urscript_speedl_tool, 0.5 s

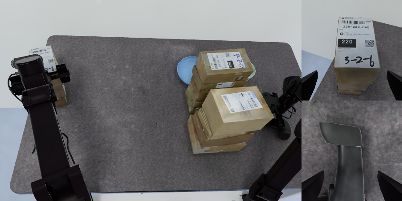R 623 864 501, 0 100 -1, 20 1 98, 72. L -291 651 497, -29 57 77, 92 -5 39, 90. Camera 911, 9 84 54, 99 -11 0

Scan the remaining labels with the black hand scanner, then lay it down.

speedl(in_tool([0.000, 0.001, 0.032, 0.00, 0.00, 0.00]), a=5) # right
rq_move(52) # right
speedl(in_tool([0.000, 0.000, 0.000, 0.00, 0.00, 0.00]), a=5) # left
rq_move(0) # left
